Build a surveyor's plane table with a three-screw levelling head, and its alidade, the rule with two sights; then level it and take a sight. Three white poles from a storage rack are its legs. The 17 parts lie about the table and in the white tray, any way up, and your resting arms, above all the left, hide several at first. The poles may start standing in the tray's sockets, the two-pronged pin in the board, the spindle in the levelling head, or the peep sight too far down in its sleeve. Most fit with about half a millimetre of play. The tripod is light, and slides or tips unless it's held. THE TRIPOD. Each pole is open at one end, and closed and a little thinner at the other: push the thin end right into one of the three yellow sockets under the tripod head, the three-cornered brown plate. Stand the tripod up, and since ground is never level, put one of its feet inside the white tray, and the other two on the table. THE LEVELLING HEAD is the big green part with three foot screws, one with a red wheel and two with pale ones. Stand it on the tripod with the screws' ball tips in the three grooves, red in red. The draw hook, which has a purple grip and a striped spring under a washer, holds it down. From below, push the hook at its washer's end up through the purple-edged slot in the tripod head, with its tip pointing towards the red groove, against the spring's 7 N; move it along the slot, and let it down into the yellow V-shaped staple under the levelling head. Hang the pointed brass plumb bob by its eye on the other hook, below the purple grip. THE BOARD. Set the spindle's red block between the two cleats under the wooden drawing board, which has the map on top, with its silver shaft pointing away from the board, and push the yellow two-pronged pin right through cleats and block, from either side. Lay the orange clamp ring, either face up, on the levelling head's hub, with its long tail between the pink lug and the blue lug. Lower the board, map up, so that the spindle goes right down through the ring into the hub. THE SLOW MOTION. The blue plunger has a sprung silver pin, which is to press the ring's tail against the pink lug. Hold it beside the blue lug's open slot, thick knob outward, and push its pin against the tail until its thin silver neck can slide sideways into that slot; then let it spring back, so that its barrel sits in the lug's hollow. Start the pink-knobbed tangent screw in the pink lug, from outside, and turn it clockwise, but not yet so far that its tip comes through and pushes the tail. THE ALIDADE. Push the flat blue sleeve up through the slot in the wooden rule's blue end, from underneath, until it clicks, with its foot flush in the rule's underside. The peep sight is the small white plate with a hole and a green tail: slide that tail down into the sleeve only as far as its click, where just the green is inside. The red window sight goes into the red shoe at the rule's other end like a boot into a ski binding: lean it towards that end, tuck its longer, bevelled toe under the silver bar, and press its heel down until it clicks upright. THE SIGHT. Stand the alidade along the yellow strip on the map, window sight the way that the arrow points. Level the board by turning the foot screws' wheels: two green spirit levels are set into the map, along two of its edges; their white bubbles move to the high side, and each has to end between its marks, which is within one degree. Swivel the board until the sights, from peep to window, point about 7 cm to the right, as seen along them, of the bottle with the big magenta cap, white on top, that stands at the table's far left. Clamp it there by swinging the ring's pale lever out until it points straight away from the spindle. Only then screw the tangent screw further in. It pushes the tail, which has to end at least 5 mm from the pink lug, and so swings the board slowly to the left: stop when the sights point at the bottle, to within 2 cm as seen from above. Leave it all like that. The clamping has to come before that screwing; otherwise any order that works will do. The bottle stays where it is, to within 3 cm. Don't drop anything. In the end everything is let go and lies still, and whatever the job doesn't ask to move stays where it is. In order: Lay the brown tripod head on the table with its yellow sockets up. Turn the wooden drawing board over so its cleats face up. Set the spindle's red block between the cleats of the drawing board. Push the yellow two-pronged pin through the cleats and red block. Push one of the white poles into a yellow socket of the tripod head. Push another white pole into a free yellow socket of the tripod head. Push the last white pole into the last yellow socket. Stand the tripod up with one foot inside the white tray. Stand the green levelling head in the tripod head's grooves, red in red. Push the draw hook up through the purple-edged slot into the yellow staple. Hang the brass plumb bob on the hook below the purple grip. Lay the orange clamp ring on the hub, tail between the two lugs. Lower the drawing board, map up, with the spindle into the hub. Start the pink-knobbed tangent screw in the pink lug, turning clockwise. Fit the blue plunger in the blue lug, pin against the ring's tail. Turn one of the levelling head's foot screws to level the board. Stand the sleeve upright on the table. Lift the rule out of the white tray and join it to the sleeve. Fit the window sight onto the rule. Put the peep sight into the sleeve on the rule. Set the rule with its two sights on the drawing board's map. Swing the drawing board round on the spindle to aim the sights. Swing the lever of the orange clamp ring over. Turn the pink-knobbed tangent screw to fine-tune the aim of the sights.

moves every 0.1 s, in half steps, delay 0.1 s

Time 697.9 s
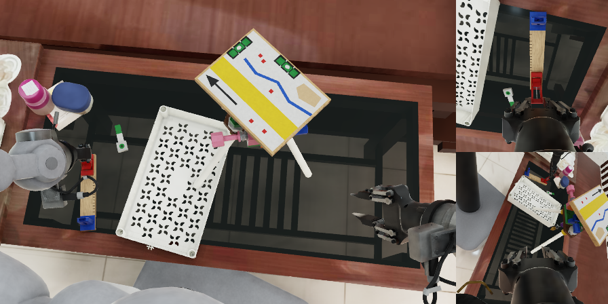C573 R554718294455584532485458589034e616636186 L415781336497593538400501491025e361646281

L504504476521502501490
L502510477521500501490
L504512474519500501490
L502510475519500501490
L502508475519500501490
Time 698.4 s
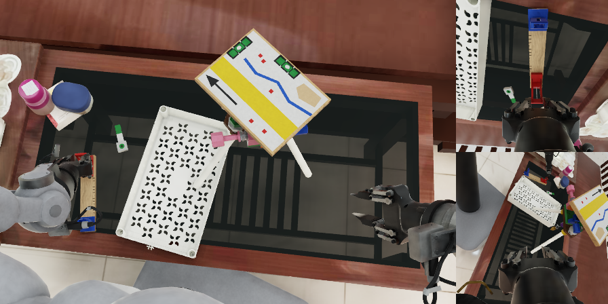C573 R554718294455584532485458589034e616636186 L415781334496582557400501492025e360650278

L503506479508500500490
L501508481
L498506486
L498504486
L498504486
